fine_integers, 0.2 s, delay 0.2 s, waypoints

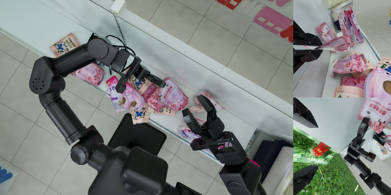R 381 -20 406, 41 91 4, -74 30 60, 103. L 417 91 195, 14 -80 -58, 32 59 -74, 10. Camera 265 93 989, 7 4 -100, 51 -86 0
38080,-1980,40553,-4322,16525,13965,10300,41731,9137,19485,3215,25500,-12727,976

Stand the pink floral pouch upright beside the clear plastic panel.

35347,4541,35553,-12918,16283,10467,10300,41670,9138,19574,3254,25529,-12683,0
